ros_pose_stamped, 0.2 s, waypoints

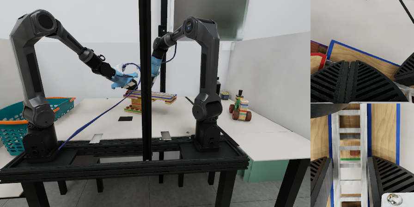R 332 -77 132, 18 30 -94, 86 -51 0, 31. L 365 -14 141, 67 -56 -49, -37 -82 44, 0. Camera -494 -54 318, 95 -8 -31, -9 -100 0
right_pose: {position: {x: 0.3318, y: -0.0772, z: 0.1324}, orientation: {x: -0.855, y: -0.486, z: -0.155, w: 0.090}}
right_gripper: {position: 0.0308}
left_pose: {position: {x: 0.3646, y: -0.0139, z: 0.1413}, orientation: {x: 0.859, y: -0.073, z: 0.415, w: 0.290}}
left_gripper: {position: 0.0000}

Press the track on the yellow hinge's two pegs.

right_pose: {position: {x: 0.3317, y: -0.0782, z: 0.1310}, orientation: {x: -0.856, y: -0.485, z: -0.153, w: 0.090}}
right_gripper: {position: 0.0000}
left_pose: {position: {x: 0.3601, y: -0.0096, z: 0.1279}, orientation: {x: 0.870, y: -0.075, z: 0.400, w: 0.279}}
